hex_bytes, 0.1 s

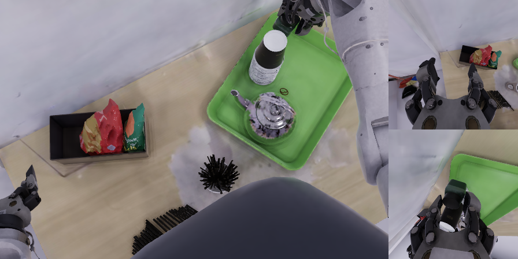R 224 936 506, -27 94 22, 86 34 -38, 51. L -340 809 112, -27 59 76, 95 2 32, 73. Camera 1096, 0 97 25, 100 0 0

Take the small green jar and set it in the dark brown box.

8477DC76580683377D9F67FF8427F87DD83B84E665
